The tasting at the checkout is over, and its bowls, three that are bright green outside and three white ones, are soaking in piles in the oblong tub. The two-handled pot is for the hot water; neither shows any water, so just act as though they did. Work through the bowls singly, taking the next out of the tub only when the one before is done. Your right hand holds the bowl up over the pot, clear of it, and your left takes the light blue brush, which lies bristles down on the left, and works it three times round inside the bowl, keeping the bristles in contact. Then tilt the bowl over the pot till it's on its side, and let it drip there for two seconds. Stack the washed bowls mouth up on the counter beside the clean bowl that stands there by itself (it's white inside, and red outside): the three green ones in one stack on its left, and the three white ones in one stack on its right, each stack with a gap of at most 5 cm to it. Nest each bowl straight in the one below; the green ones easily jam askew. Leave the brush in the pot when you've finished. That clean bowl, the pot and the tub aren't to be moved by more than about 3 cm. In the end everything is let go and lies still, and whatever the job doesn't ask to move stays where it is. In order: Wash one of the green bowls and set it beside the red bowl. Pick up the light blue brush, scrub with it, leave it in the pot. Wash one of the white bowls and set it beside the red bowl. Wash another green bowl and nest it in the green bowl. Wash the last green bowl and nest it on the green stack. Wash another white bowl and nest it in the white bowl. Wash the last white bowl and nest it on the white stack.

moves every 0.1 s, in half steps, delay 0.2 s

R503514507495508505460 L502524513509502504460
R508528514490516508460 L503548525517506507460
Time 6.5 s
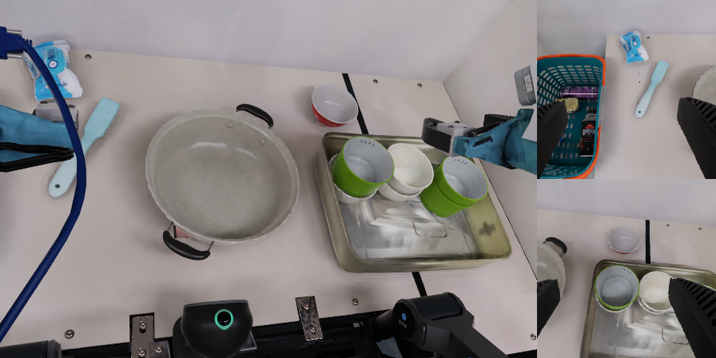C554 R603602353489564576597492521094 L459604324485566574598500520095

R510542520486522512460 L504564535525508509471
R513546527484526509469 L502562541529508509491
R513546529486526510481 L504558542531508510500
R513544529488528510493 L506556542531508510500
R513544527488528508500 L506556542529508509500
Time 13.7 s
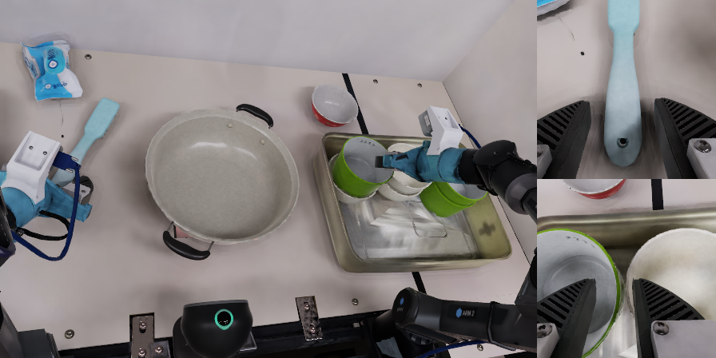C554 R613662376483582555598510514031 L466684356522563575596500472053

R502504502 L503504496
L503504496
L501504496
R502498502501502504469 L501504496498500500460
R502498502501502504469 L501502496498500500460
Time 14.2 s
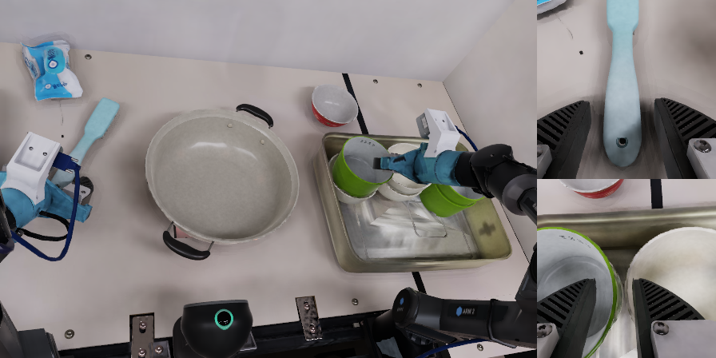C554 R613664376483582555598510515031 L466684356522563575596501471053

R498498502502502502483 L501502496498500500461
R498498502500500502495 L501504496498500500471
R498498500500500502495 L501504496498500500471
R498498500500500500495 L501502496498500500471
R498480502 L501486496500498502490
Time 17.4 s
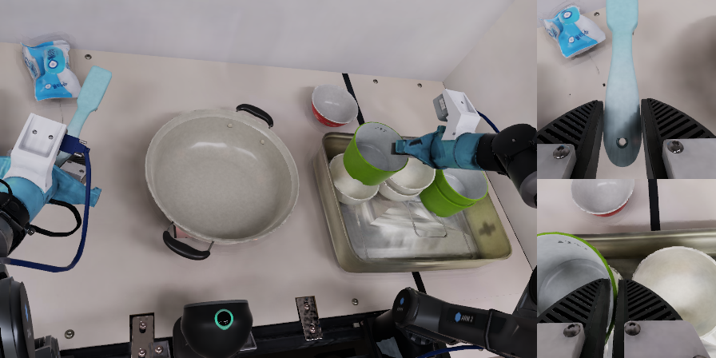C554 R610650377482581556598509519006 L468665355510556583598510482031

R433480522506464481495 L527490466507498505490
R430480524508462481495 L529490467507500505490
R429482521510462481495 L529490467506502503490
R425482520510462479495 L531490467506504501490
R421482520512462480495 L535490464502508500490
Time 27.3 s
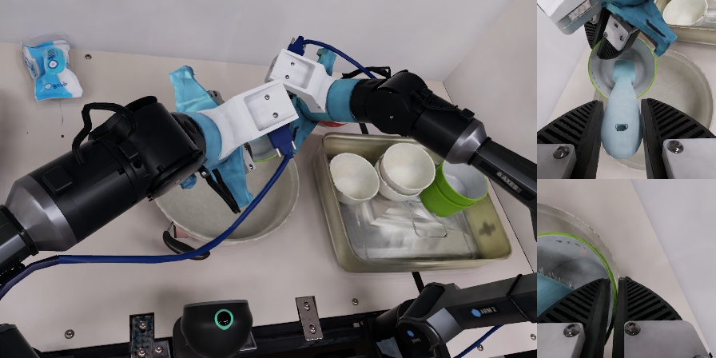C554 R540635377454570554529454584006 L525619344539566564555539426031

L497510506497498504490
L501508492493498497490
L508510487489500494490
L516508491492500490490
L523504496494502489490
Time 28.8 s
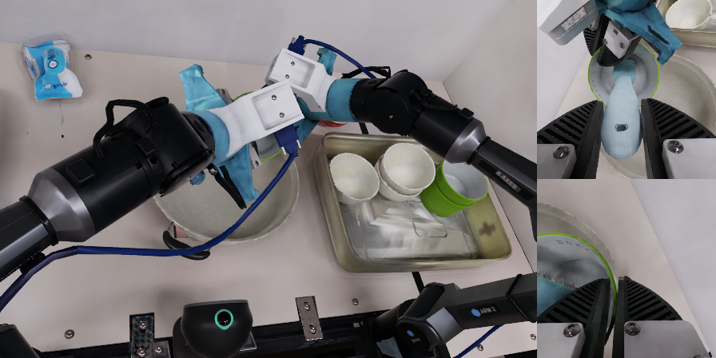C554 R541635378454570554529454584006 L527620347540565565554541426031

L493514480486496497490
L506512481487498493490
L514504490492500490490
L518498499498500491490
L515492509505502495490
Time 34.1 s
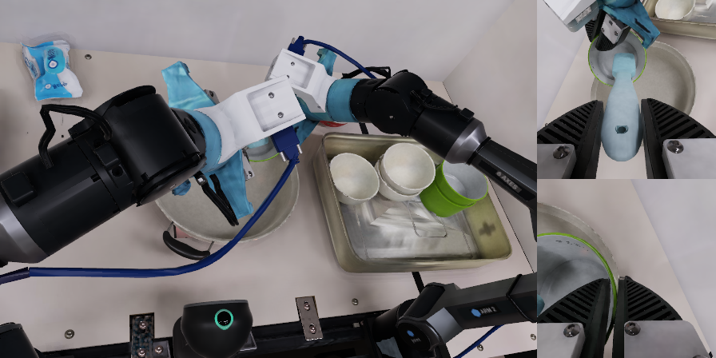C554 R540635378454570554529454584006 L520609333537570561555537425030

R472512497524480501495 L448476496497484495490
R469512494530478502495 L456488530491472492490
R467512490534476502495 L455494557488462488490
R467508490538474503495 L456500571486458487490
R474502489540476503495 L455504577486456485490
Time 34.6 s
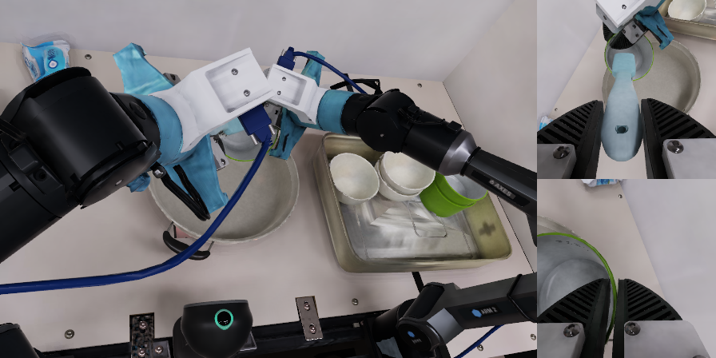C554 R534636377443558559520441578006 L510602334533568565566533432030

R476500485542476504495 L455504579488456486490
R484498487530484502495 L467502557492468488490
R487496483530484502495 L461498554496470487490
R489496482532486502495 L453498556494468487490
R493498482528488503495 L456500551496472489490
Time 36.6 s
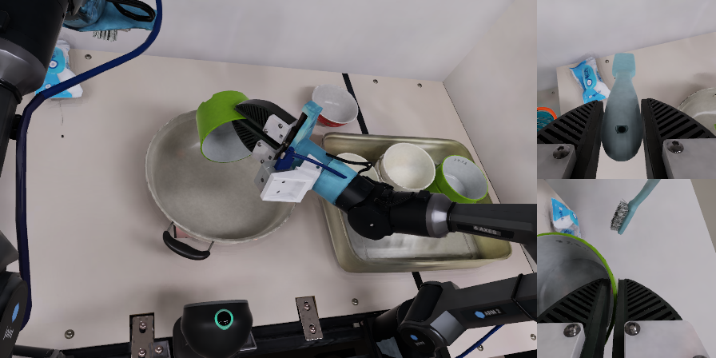C554 R529629365422506563510403523006 L475609372502574567600501496030

R512496482516498501495 L496494497
R512494482516498501495 L496496497
R512494482516498501495 L496496497
R508496487512498500495 L496498497
R506500491506498499495 L496500497
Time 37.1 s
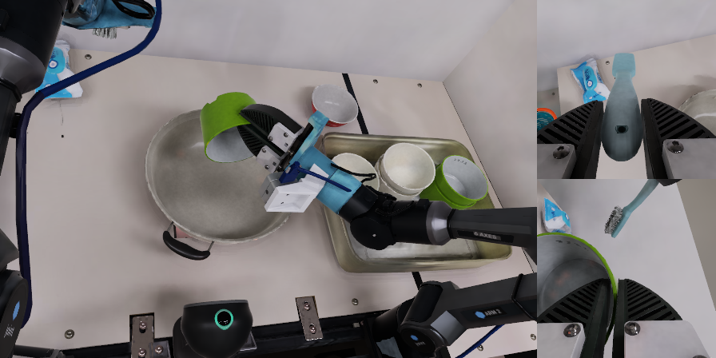C554 R531628362421499562511401513006 L475608373502573568600501496030

R503502494 L499502496
R503504494 L499504496
R501506494 L501502496
R501508494
R501508494
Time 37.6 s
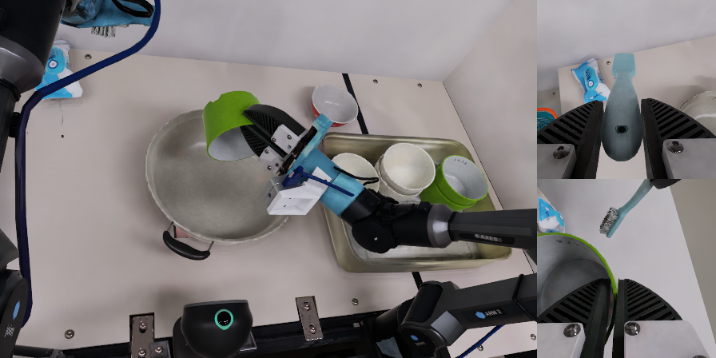C554 R531627361421497562512401511006 L475608372502574568600501497030

R501504496
hold
hold
hold
hold
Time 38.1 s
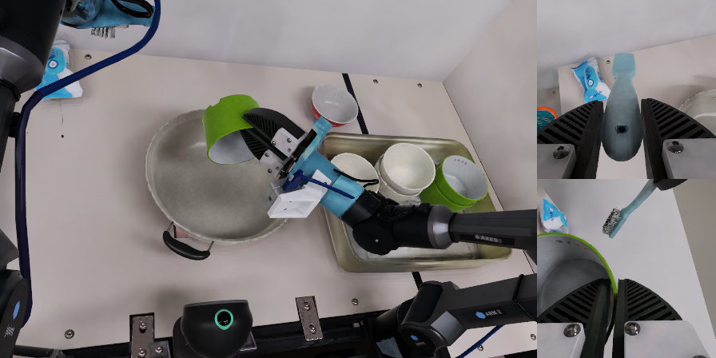C554 R531628361421498561511401511006 L475608372502574567600501497030

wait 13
R510492514486506508495
R519486528475510514495
R527482540462512519495
R532480549457516520495
R532482547456516520495
R530486544456516520495
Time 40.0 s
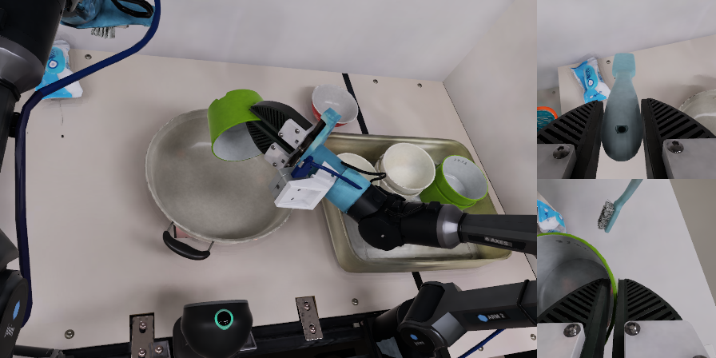C554 R535625365424501565520405524006 L475608372502574567600501497030

R530488544456516520495
R531490542455518522495
R531490540457518522495
R531492538457518522495
R531494540457520522495
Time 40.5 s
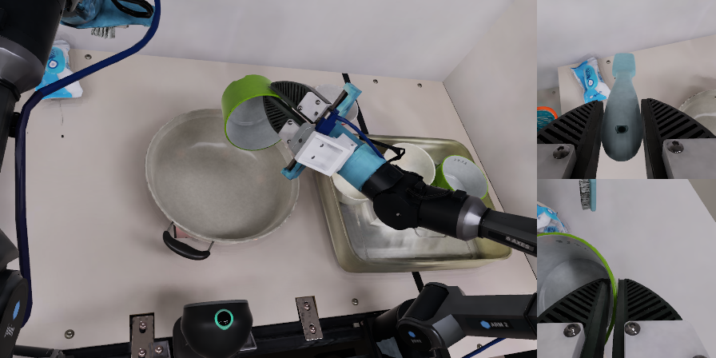C554 R540622372431510572536419546006 L475608372502574567600501497030

R531496538457520522495
R529500538457520520495
R529504538455522522495
R528508536455522522495
R528510536457522522495
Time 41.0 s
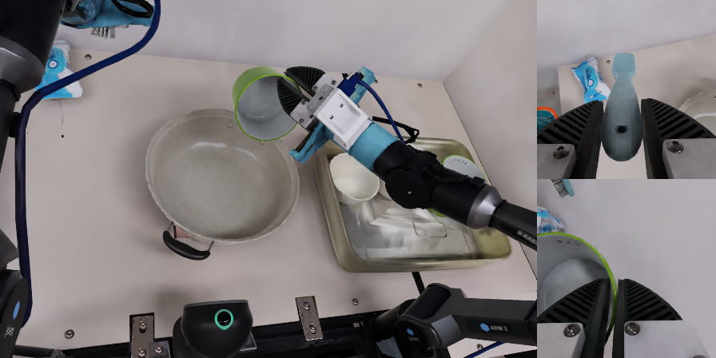C554 R546621379439521576553439559006 L475608372502574567600501497030

R526516535457524522495
R526520535456524520495
R524526535456524520495
R526528533456526520495
R525530531456526520495
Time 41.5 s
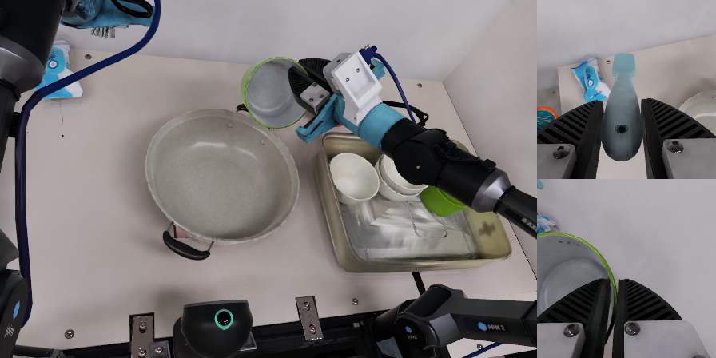C554 R551622386447533578569463562006 L475608372502574567600501497030

R525530531456526520495
R523532531456528520495
R525534531458528517495
R525536529458530517495
R525538527461530515495
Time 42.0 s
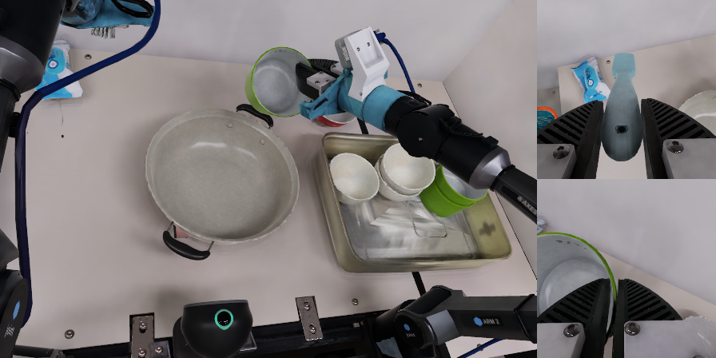C554 R556627391455547576583490555006 L475608372502574567600501497030

R525540527461532515495
R525540527461532513495
R525544527461536511495
R523546527464536509495
R526548525464540507495
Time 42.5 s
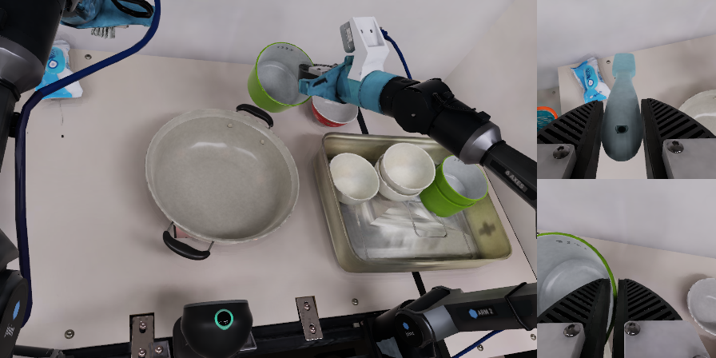C554 R560633396464561571592510537006 L475608372502574567600501497030

R528548526466540506495
R530546524469542504495
R530544524473544503495
R532546524475546501495
R532548524476546499495
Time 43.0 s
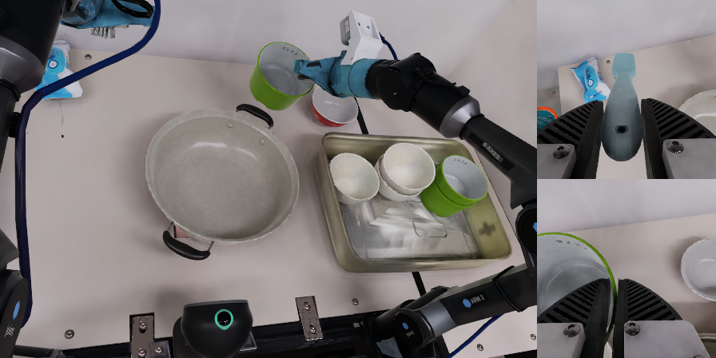C554 R564641402480573565598520509006 L475608372502574567600501497030

R530550524478546498495
R528552522478548496495
R530552522483548493495
R533550520485550491495
R533552518492546490495
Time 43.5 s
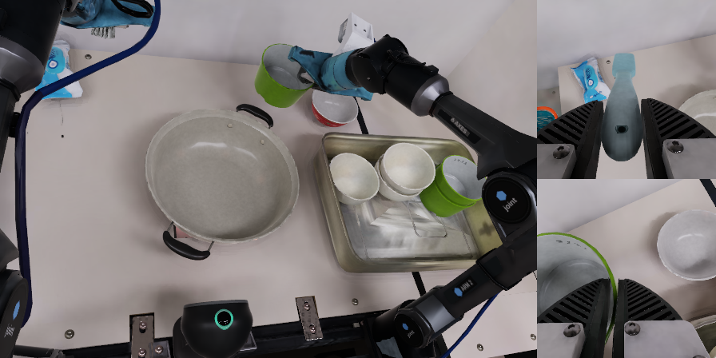C554 R569650407499581559595519476006 L475608372502574567600501497030

R532552514494540491495
R525540509495528493495
R520536504497518493495
R514532499497512495495
R511530498497508495495
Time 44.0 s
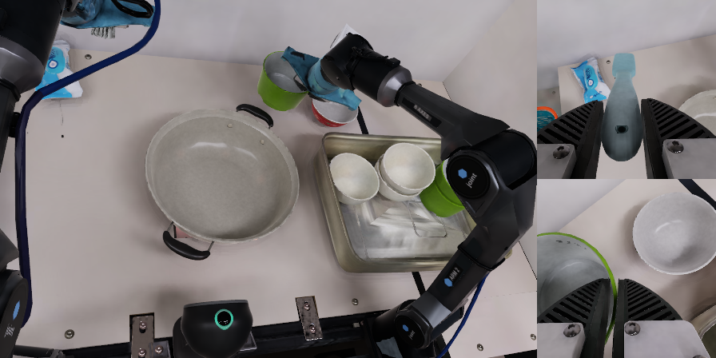C554 R573659411514582555588515455006 L475608372502574567600501497030

R509532496497506495495
R509532496497504495495
R509530496497504495495
R509530496497504493495
R511530496497504493495
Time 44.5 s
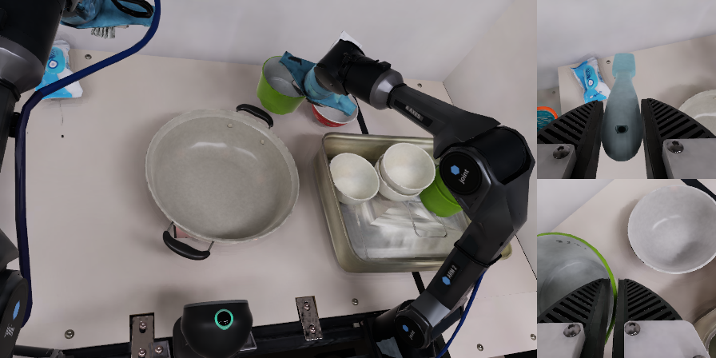C554 R573663411515582555587516453006 L475608372502574567600501497030

R511524494497502493495
R509518494497502495495
R509514494497502495495
R509510496497504495495
R511510496497504495495
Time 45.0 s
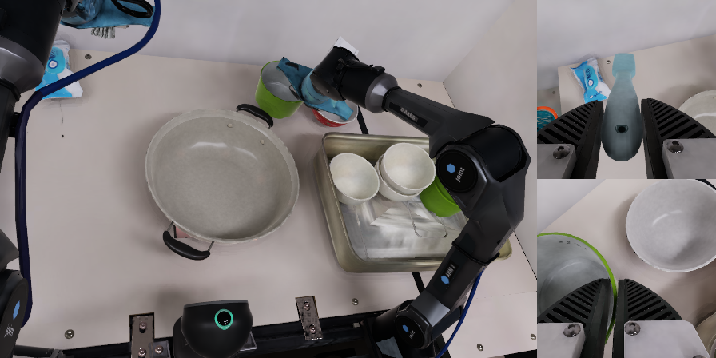C554 R573665411515582555587515453006 L475608372502574567600501497030

R511510494495504495495
R511508494497504495495
R509506496497502495495
R507502497
hold
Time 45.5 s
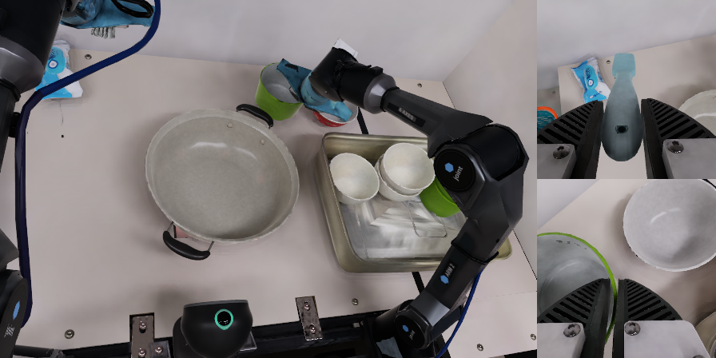C554 R574666410517582554587514452006 L475608372502574567600501497030

hold
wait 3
R498518502
R498538502
R498546502
R496546501
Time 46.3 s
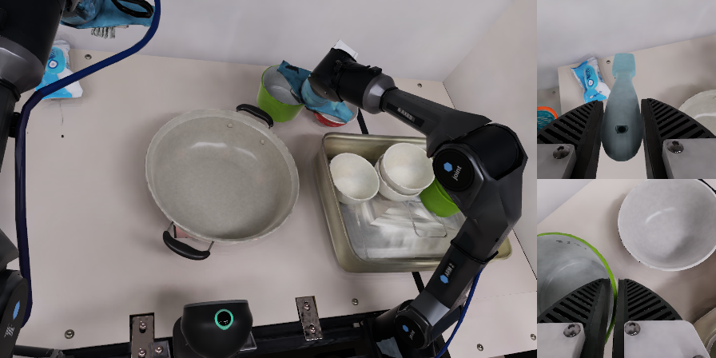C554 R575669410519582553586512451006 L475608372502574567600501497030

R496532501
R494520501
R494510501
R496506499
R496506499500500502525
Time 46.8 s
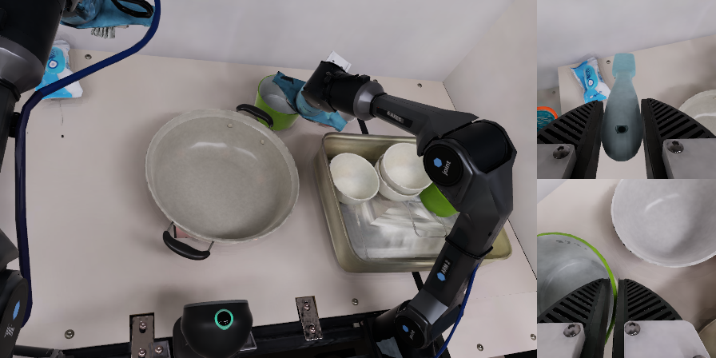C554 R575674410519582554586512451006 L475608372502574567600501497030

R496506499500500502525
R496504499500500502518
R498504498
R500504498
R500504498
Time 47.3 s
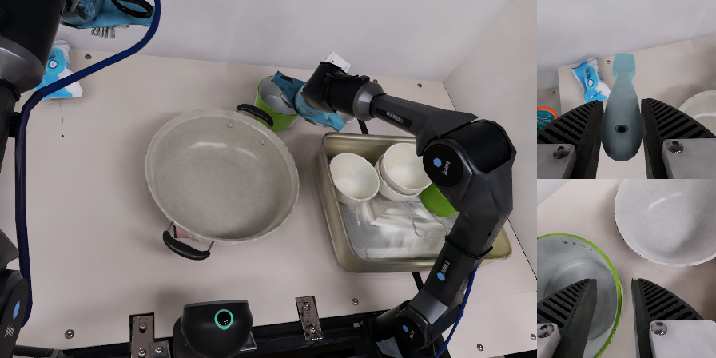C554 R574674411518582554586513451029 L475608372502574567600501497030

R503504496
R507484495
R509464494
R512432492
R511404494
R511384494
R512378492
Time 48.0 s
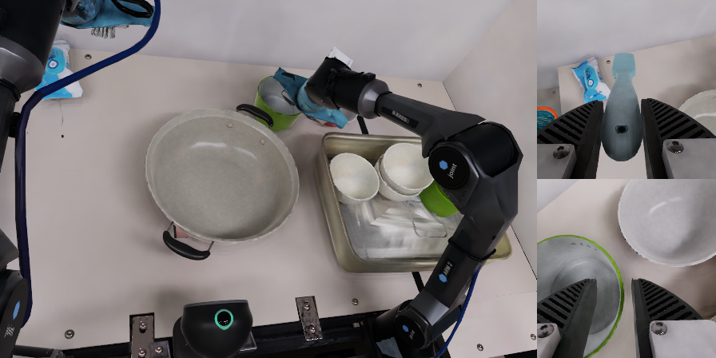C554 R574665410517582554587513453029 L475608372502574567600501497030

R512416492
R509454494
R509484496
R507492497
R506492499
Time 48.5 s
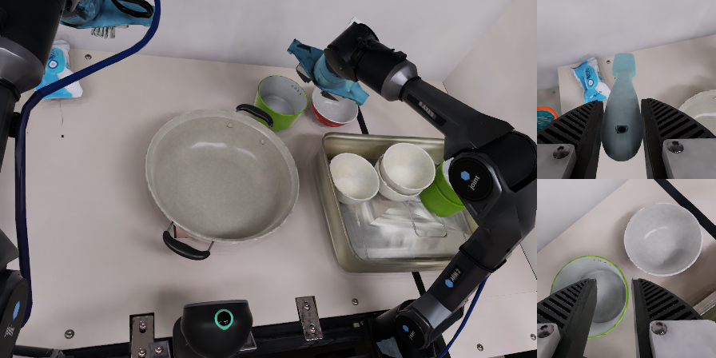C554 R575653409517582554587513452029 L475608372502574567600501497030

R506492499
R506492501
R506494501
R504496501
hold
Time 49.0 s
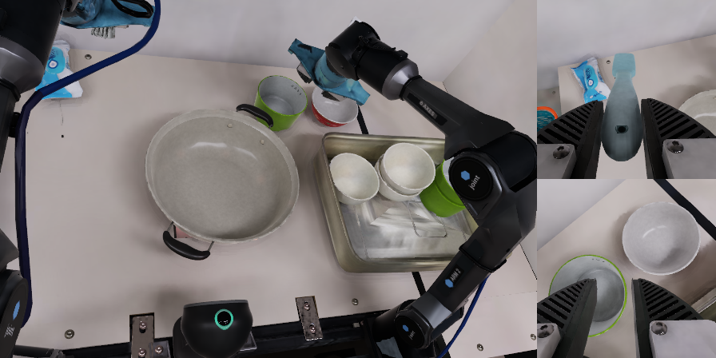C554 R575652409518583553587513452029 L475608372502574567600501497030

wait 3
R508500500
R535500496
R571502489496500501500
R610506480491500502500
R636508469491502504500
